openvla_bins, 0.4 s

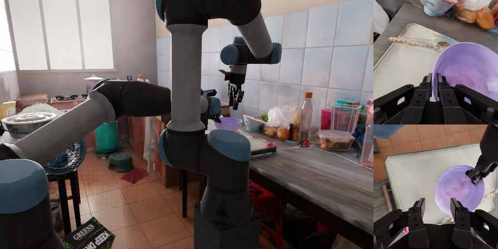R 220 -94 1197, -4 90 43, -24 -43 87, 41. L 163 -19 1353, 57 64 51, 67 -1 -74, 7. Camera 430, 0 -97 -25

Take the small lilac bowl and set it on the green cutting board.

128 128 128 128 128 128 124 128 132 129 129 130 128 0
